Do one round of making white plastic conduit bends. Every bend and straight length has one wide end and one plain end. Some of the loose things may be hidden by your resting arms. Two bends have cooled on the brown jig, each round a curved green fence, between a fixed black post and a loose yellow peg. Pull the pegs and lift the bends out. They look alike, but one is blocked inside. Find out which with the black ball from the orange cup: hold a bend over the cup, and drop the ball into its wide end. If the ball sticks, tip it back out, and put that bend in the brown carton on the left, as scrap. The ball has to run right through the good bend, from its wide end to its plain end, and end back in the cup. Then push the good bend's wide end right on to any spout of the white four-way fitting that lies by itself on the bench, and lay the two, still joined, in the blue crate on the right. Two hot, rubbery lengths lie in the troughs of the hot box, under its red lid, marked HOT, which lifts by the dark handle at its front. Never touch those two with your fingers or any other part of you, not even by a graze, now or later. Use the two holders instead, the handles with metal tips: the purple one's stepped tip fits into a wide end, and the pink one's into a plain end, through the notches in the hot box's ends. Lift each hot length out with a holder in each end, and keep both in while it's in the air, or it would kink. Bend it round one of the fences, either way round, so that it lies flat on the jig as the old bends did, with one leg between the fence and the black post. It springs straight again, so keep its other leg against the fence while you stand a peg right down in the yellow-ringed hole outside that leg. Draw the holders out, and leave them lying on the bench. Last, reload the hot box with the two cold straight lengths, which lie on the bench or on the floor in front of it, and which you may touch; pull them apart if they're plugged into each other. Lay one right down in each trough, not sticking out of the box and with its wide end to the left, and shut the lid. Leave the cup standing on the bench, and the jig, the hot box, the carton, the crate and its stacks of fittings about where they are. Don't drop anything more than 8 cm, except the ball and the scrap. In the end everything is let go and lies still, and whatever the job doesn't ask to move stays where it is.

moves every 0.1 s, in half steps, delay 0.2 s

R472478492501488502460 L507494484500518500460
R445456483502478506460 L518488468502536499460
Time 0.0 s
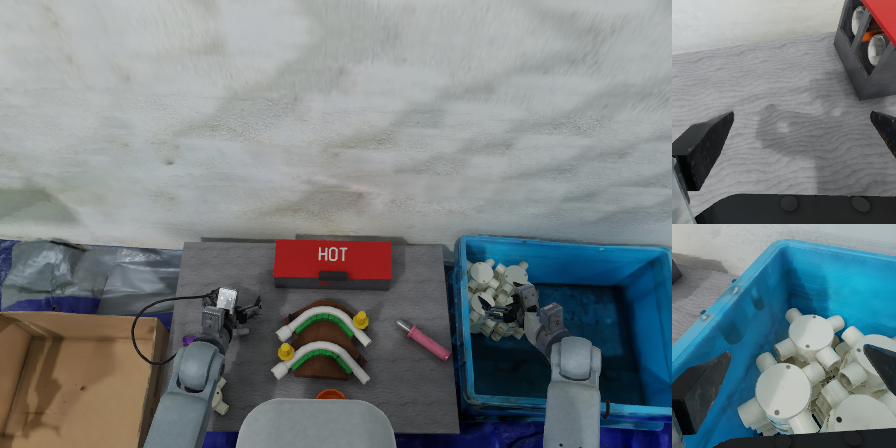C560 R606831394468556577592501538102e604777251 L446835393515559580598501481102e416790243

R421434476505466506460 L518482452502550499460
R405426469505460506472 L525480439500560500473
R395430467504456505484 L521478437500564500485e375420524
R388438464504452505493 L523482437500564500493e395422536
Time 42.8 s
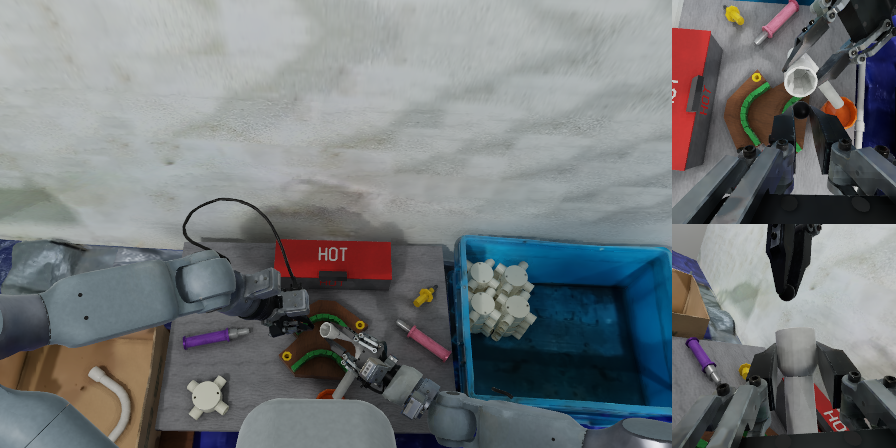C560 R500785348420502560550448569031e630734276 L494777349556583504508500400013e382671305

Le507490499
hold
hold
hold
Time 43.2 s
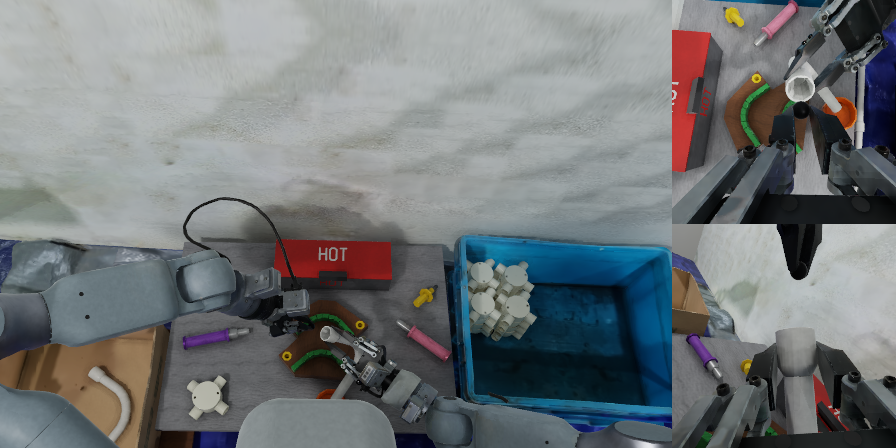C560 R500789348420501560552449569031e629737276 L494777349556583504508500400013e383670305

L510514500
L520528499
L527536496
L527534499
L522528498
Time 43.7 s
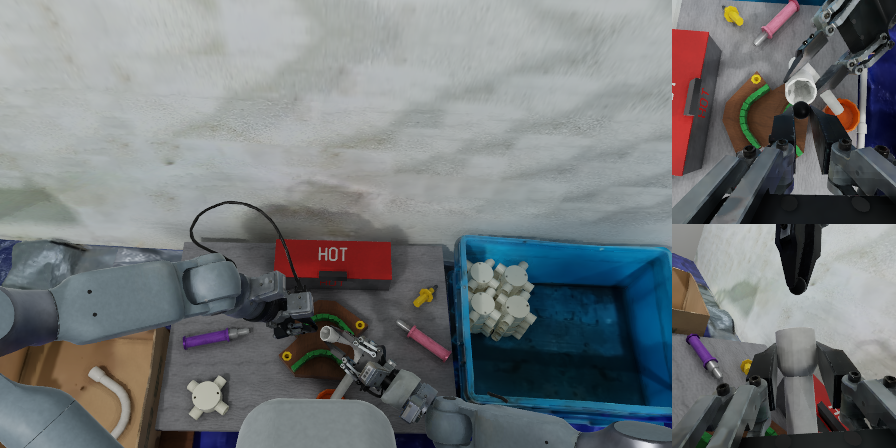C560 R500789348420501560552449569031e629737276 L496781349556583504508500400013e385671308

L517522499
L511510501
L506502501
L504498502502502499514
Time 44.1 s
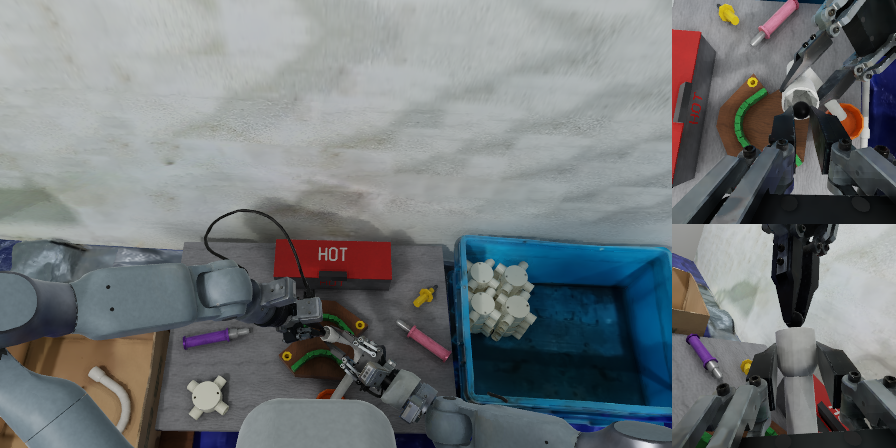C560 R500789348420501560552449569031e629737276 L500786348556583504508500400013e389673313

L503500500502502499511
L502500499500500500508
hold
hold
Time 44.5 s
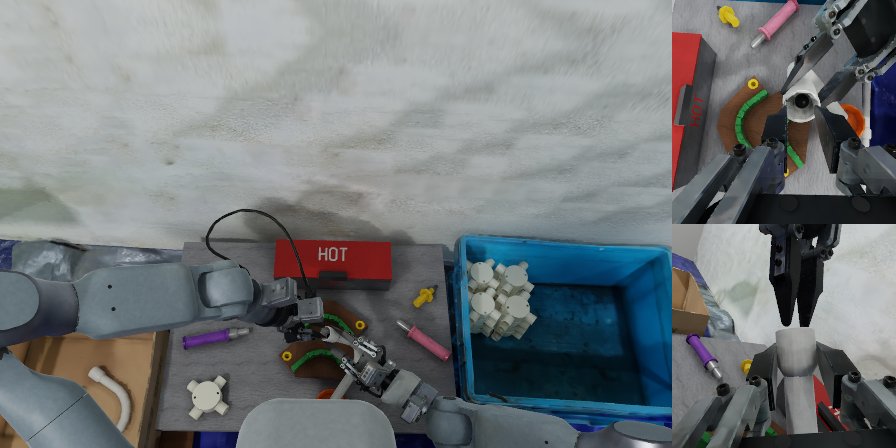C560 R500789348420501560552449569031e629737276 L500786349556583504507500400022e389673313

hold
hold
hold
hold
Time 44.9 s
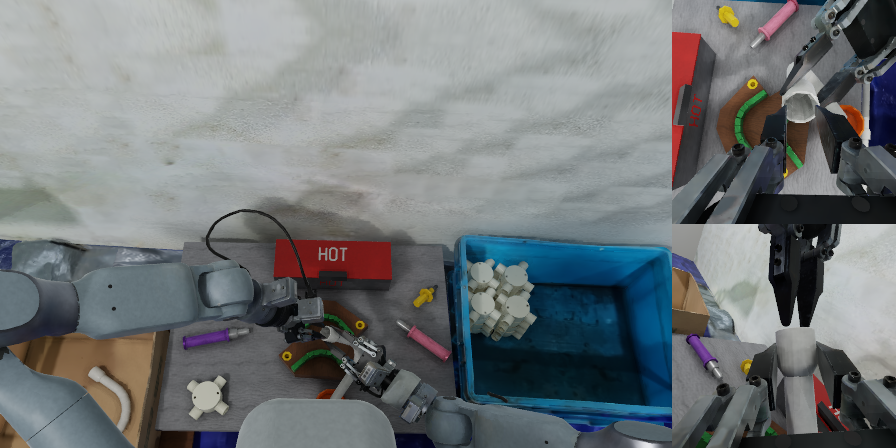C560 R500789348420501560552449569031e629737276 L500786348556583504507500400023e389673314

hold
hold
hold
hold
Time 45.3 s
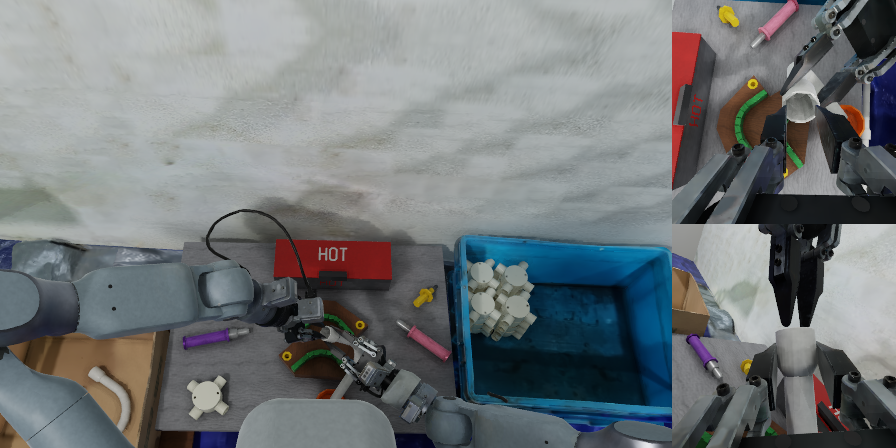C560 R500789348420501560552449569031e629737276 L500786348556583504507500400023e389673314

hold
hold
hold
hold
